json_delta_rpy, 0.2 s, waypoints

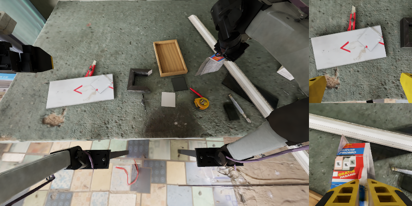R 405 -333 228, 34 -60 -73, -84 -54 6, 9. L 276 350 316, 52 0 -86, 0 -100 0, 94. Camera 44 -3 561, 39 -1 -92, -2 -100 1

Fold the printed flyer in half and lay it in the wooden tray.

{"right": {"position": {"x": 34.3, "y": 20.6, "z": 31.2}, "rotation": {"roll": -5.4, "pitch": 9.5, "yaw": 18.0}, "grip": 0.00}}
